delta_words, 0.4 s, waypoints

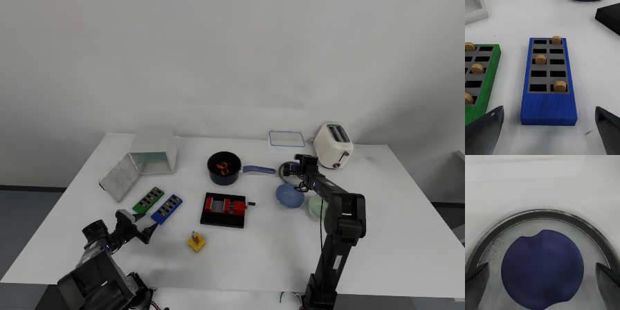R 360 775 623, 7 67 74, 100 0 -9, 87. L -319 774 340, 48 47 74, 84 -1 -54, 75. Camera 824, 2 73 68, 100 -3 0

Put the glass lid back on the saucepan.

R right 1 away 4 tipaway 1 close 4 L right 0 tipaway 0 open 1
